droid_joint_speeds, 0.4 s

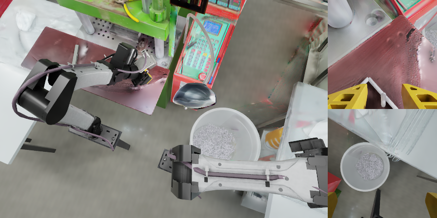R joints -72 77 97 -83 -5 -11, 101 -464 306, 23 -41 -89, -86 -51 1, 94. L joints -10 87 32 0 17 23, 316 96 28, 49 -38 -79, -62 -79 -1, 34. Camera -20 -116 827, 25 10 -96, 36 -93 0

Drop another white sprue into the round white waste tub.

[0.00, 0.00, 0.00, 0.00, 0.00, 0.00, 0.00, 0.00, 0.01, 0.01, -0.01, 0.00, 0.00, 0.64]
